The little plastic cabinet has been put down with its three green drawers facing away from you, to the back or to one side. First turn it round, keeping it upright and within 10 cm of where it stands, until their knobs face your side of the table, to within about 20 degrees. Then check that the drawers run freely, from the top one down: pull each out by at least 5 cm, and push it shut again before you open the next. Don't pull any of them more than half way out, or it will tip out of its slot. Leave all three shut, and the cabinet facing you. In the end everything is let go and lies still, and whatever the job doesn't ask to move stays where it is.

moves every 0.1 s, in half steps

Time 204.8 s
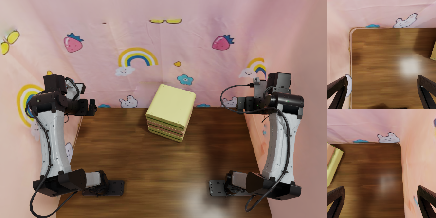C558 R588659352501585552600500498098 L409662355504588547600498497098

R491504510502492498460 L512502499502506500460
R483506519504484498460 L526504500502512498460
R463514546508460494460 L560504498506530496460
R438520566511438491460 L590500495512546497460
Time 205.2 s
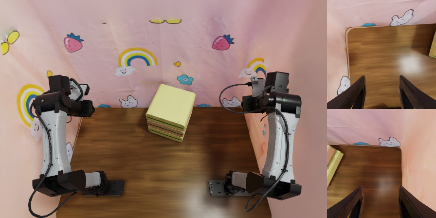C558 R586660357499583555600497506039 L413665355507589545599497489038

R413530585513416489460 L619500491516562493460
R402534592513406487472 L633500488517568491472
R394536594515398487488 L639502486515572489488
R388534591517394487500 L643504487515574489500
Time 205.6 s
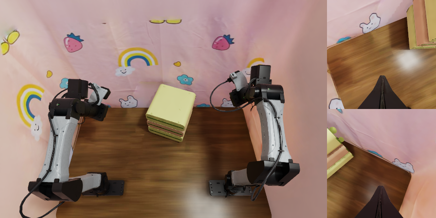C558 R573667373480581555588490547000 L434667354526585545589497455000

R382528589521392487500 L643504487515576489500
R378514589527390488500 L641504482515576487500
R373500583533390488500 L639508484513576487500
R369496578533388490500 L641514484511576489500
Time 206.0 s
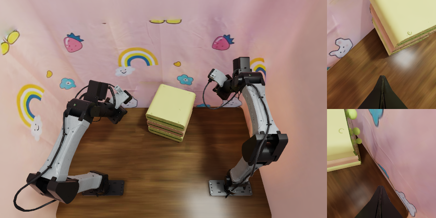C558 R556675388459581543552482584000 L457669354546581537565498424000

R368496568528410494500 L637518486507560490500
R368500560524434497500 L631518486504544492500
R394496538518460499500 L599512486502524494500
R420486525514478503500 L569510490498510496500
